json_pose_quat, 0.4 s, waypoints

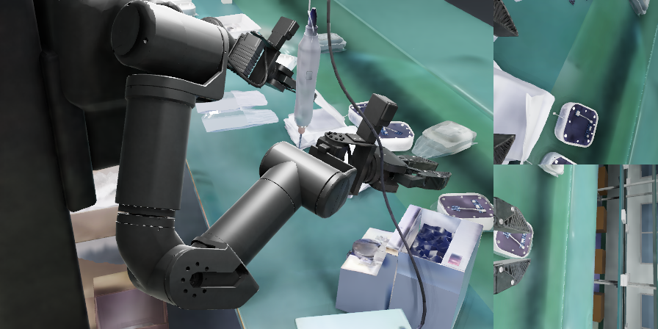R 477 -338 155, 93 -20 -30, -21 -98 0, 34. L 562 170 98, 75 11 -65, 14 -99 -1, 108. Camera -357 -933 754, 48 71 -51, 83 -56 0
{"right": {"position": [0.477, -0.338, 0.155], "rotation": [0.061, 0.803, -0.084, 0.587], "gripper": 0.034}, "left": {"position": [0.562, 0.170, 0.098], "rotation": [0.032, -0.906, -0.061, -0.417], "gripper": 0.108}}

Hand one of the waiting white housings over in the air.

{"right": {"rotation": [0.062, 0.803, -0.083, 0.587]}, "left": {"position": [0.469, 0.289, 0.115], "rotation": [0.134, -0.855, -0.268, -0.423]}}
